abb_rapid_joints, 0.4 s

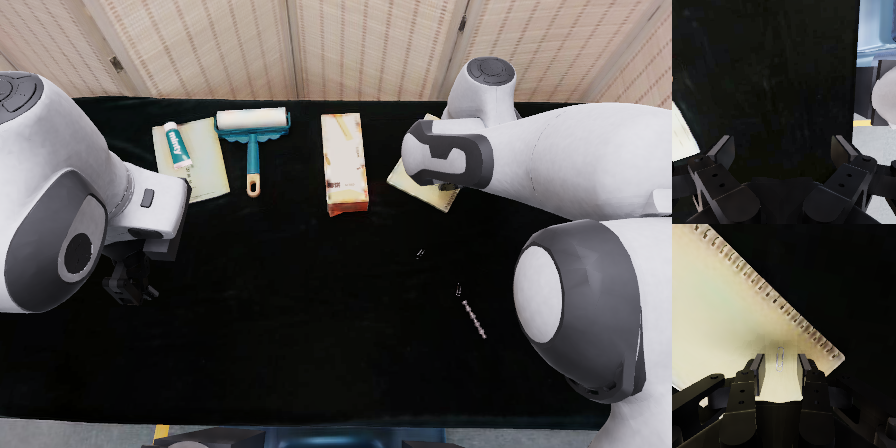R joints 0 32 4 -113 -5 145 38, 614 -203 42, 1 -1 -100, -97 -26 0, 30. L joints -1 -40 1 -154 1 111 45, 317 255 289, -6 1 -100, -100 0 6, 85. Camera 152 -9 867, 38 3 -92, 7 -100 -1
T_ROB_R: MoveAbsJ [-0.2,32.4,4.4,-112.7,-4.7,145.2,37.7], vmax, fine, tool0;
T_ROB_R: g_MoveTo 29.7;
T_ROB_L: MoveAbsJ [-0.5,-39.7,0.7,-154.5,0.8,111.3,45.0], vmax, fine, tool0;
T_ROB_L: g_MoveTo 84.9;

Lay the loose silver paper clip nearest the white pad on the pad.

T_ROB_R: MoveAbsJ [-1.4,20.2,7.9,-129.4,-5.1,149.0,26.8], vmax, fine, tool0;
T_ROB_R: g_MoveTo 30.1;
